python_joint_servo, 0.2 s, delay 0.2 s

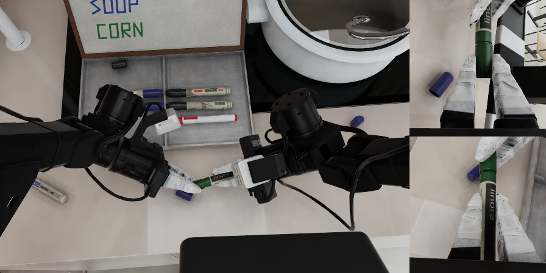R joints 39 110 -52 -11 40 -61, 244 7 81, -8 83 -55, 94 25 25, 15. L joints -27 113 -55 11 -60 20, 236 56 81, -27 -85 -46, -68 -17 71, 17. Camera 99 39 684, 35 -1 -94, -3 -100 0
right.servo_j([0.683, 1.927, -0.914, -0.200, 0.702, -1.058])
right.gripper.move(0.015)
left.servo_j([-0.464, 1.964, -0.966, 0.196, -1.044, 0.343])
left.gripper.move(0.017)

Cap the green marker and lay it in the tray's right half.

right.servo_j([0.697, 1.929, -0.919, -0.209, 0.726, -1.063])
right.gripper.move(0.000)
left.servo_j([-0.482, 1.968, -0.974, 0.153, -1.053, 0.325])
left.gripper.move(0.000)
